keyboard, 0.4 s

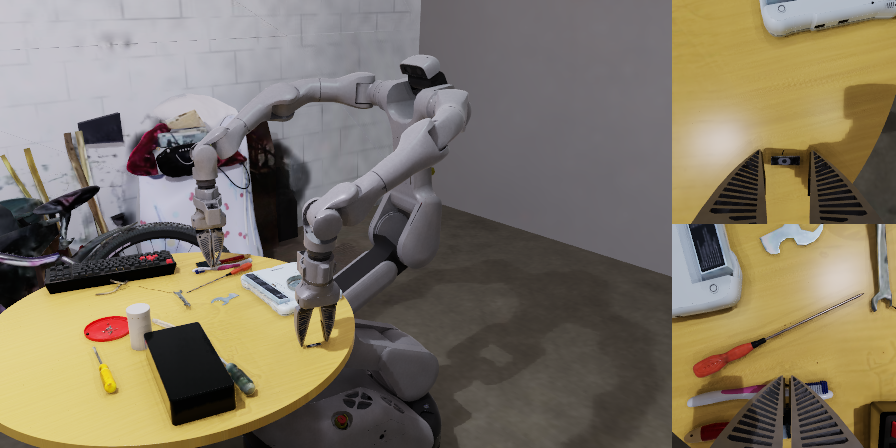R -380 781 1792, 2 100 -5, -93 0 -37, 5. L -55 793 1362, -7 98 16, 92 0 38, 55. Base. Camera 816, 0 34 94, 100 0 0

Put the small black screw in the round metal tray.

R> d10 r10 s3 x3 L> x1
